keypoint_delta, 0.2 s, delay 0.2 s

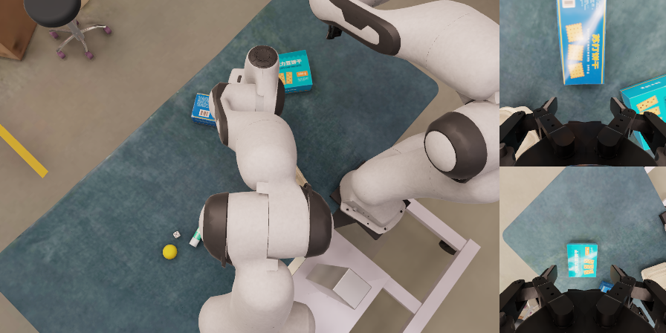R 216 917 624, 0 100 0, 17 0 -99, 85. L 29 1117 445, -1 100 -1, 23 1 97, 85. Camera 1233, 0 97 23, 100 0 0

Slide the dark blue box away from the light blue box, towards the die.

R500500500 L481503520534499493471500509
